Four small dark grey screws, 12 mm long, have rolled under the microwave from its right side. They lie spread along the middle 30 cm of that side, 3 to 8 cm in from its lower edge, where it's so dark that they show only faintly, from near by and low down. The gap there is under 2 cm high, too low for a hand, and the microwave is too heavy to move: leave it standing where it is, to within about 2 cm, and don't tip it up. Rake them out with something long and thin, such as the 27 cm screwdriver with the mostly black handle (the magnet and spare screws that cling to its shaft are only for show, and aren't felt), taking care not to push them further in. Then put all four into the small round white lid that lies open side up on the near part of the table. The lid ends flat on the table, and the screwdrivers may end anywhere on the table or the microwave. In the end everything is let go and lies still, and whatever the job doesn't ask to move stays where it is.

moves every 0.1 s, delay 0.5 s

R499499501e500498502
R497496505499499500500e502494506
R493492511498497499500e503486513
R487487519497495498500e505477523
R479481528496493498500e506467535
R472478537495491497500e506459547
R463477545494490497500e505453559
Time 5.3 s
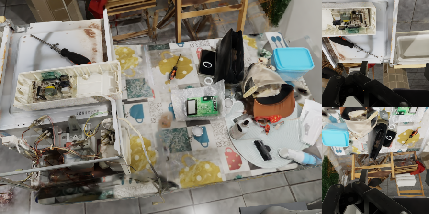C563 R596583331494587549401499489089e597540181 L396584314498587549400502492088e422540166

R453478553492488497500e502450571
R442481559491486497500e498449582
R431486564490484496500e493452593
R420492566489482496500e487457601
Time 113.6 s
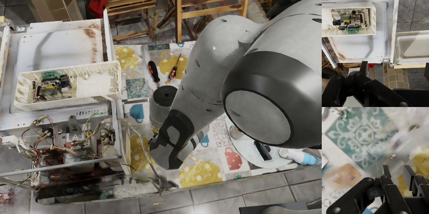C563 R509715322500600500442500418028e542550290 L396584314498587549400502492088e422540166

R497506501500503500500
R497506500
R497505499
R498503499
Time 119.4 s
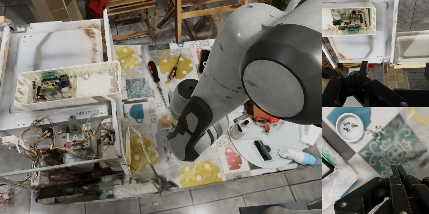C563 R526714329500600502443501418006e550548295 L396584314498587549400502492088e422540166

R525500504500496501495
R522502503499496501495
R519503502499497501495
R512506500
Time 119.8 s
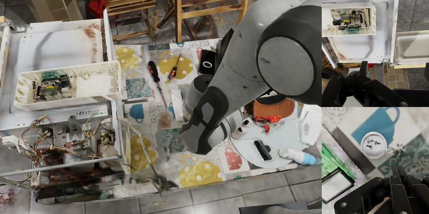C563 R538715332501600500446501416006e557548299 L396584314498587549400502492088e422540166

R505508498
R501510497
R498511497
R498511499
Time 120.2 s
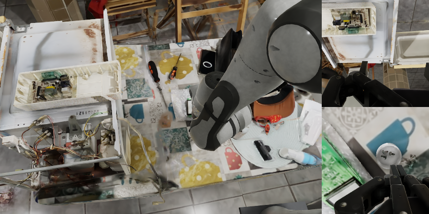C563 R545715335501600500448501414006e561548302 L396584314498587549400502492088e422540166

R498511500
R498509500
R498506500
R498504500
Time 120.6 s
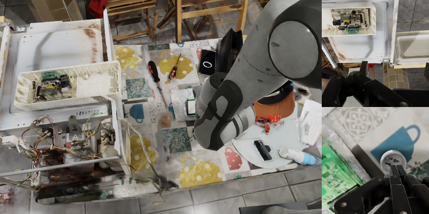C563 R548717335501600500449500414006e563550304 L396584314498587549400502492088e422540166

R498502500
R498501500
hold
hold
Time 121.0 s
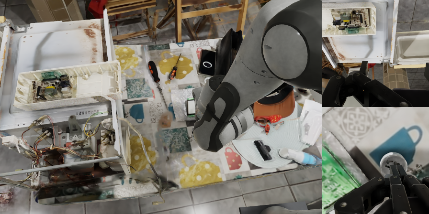C563 R548720335501600500449500414006e562552305 L396584314498587549400502492088e422540166

hold
hold
hold
hold
